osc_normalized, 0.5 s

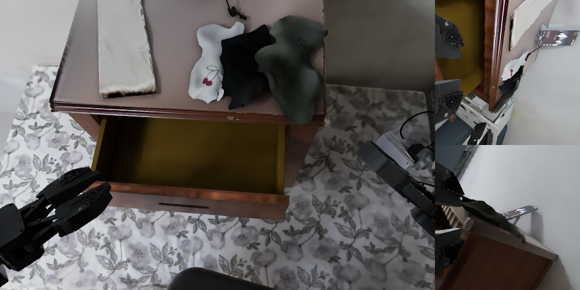R 347 -192 503, 75 66 1, 33 -36 -87, 31. L 289 226 511, 64 -73 -23, -59 -66 46, 29. Camera 149 -6 1051, 35 8 -93, 2 -100 -7

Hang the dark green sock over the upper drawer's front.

[-0.037, 0.285, 0.103, 0.285, 0.698, 0.043, 0.26, 0.156, 0.140, 0.282, 0.668, -0.242, 0.147, 0.31]
